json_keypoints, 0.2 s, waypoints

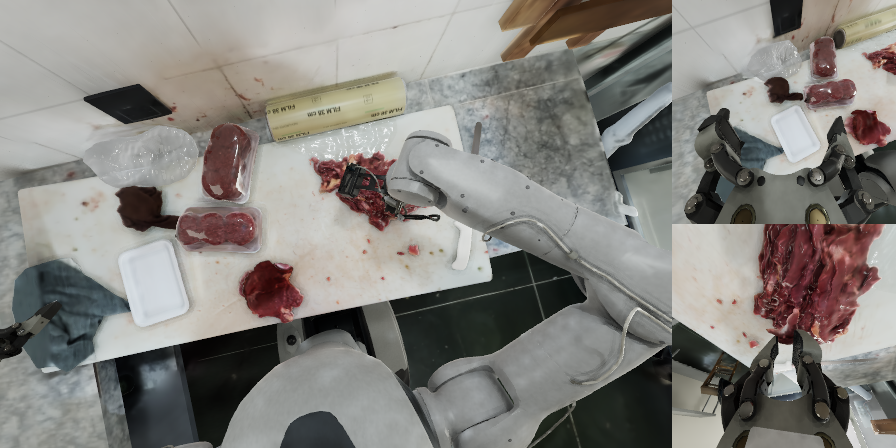R 389 -249 118, -1 0 -100, 84 -54 -1, 19. L 359 444 312, 78 -30 -55, -37 -93 -2, 121. Camera 311 -92 782, 7 -2 -100, -25 -97 0
{"right": {"points": [389.3, -248.9, 238.2, 372.2, -238.3, 118.3, 404.9, -259.1, 118.1]}, "left": {"points": [266.0, 480.1, 378.0, 333.1, 378.8, 310.3, 385.7, 509.2, 313.4]}}

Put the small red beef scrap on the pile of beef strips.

{"right": {"points": [397.9, -259.9, 239.7, 389.2, -254.9, 119.7, 406.0, -265.8, 119.7]}}
